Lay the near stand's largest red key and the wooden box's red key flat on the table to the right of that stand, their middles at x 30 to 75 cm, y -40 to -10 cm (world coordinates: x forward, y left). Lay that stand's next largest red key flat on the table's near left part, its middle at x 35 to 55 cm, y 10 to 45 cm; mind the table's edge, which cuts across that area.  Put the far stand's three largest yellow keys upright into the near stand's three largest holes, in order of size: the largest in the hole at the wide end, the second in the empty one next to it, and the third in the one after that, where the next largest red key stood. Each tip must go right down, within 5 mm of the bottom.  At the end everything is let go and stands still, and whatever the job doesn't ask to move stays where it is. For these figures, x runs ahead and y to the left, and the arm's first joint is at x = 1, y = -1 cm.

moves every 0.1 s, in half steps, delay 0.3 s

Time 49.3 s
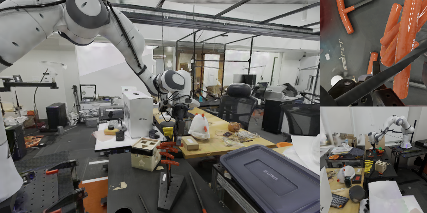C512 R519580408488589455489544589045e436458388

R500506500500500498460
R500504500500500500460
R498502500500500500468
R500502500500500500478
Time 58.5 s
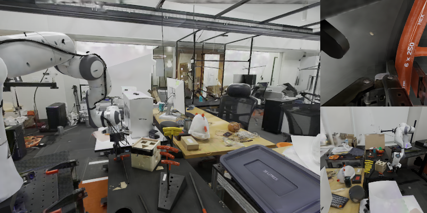C512 R431640481512597477545474415016e415492414

R500496498
R499498496
R499500496
R499500496
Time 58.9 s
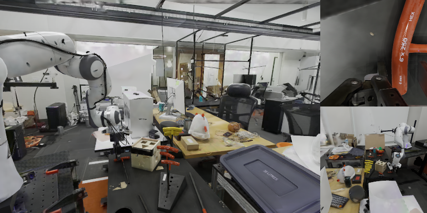C512 R431640481512597477545474415035e415492414

R499500496
R499500496
hold
hold
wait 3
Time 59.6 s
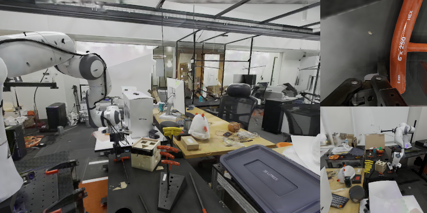C512 R431640481512596477545474415035e415491414

hold
R497482505
R495464511
R491428510502506500500
R488398507500512502500
R486362489499526504500
R488338473497540505500
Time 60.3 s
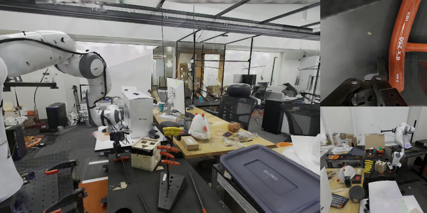C512 R431637482512597477545474415035e415489414

R491322457499552506500
R496316448499560506500
R501316443499570506500
R503318443498580508500
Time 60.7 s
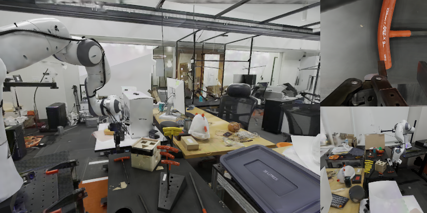C512 R431619483508597476535475410035e415476411

R506324446500588508500
R510328449501594506500
R517342455503600505500
R520352459503602505500
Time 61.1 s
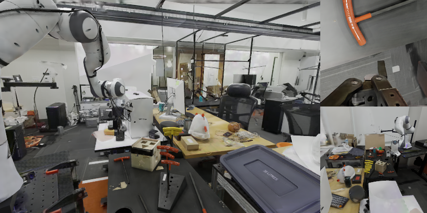C512 R432596477497597475507475403035e417458402

R522366466503604503500
R523376470504604501500
R526390475506606499506
R532400479507606497506
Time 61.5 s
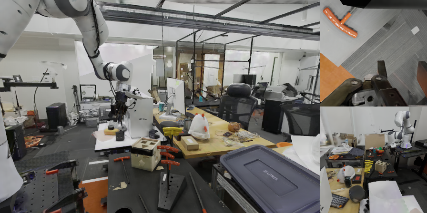C512 R436569471481597484455477414035e416440387

R539412484509606496506
R544418488510606492500
R549430493510606490500
R550436495511606488500
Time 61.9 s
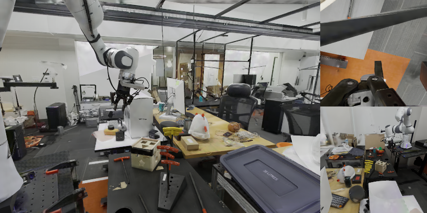C512 R441552467474597498418477448041e411430375

R551444500511606488500
R553448500511606488500
R558456507511606486506
R559464512511604486506
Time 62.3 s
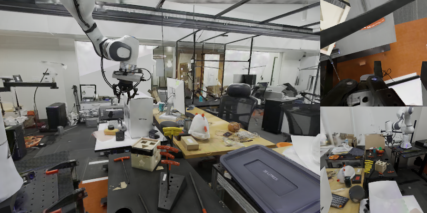C512 R448541466482597515402482497042e404424366

R564474515508604483506
R567480520508602483500
R570492526508598483500
R553496527508572485500
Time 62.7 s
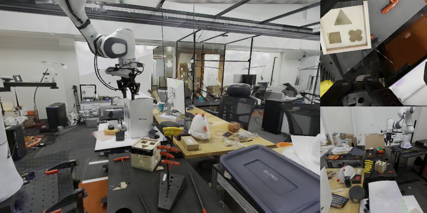C512 R457535465499597525413486548048e399421360

R556506533507570487500
R545510535506552491500
R563526547505562489500
R583538560505576487500
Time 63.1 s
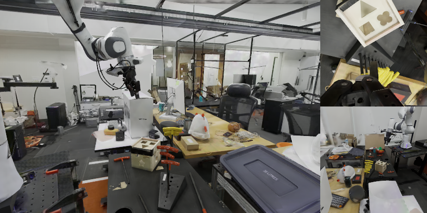C512 R466533465518596523443491582049e399421360

R603560577504582484500
R613580588503582486500
R620608602500562490500
R624626611500544492500
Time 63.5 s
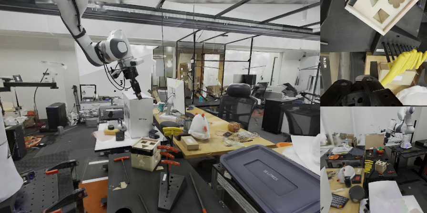C512 R471535465527594519468491594049e401422362

R621638614500528492500
R616644613498518491500
R602636610498510491500
R588628607500504492500
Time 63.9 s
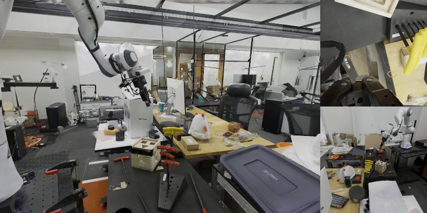C512 R486549474535593509503489599049e411433379

R572610597501502494500
R562594586501502494500
R551574571
R544558559
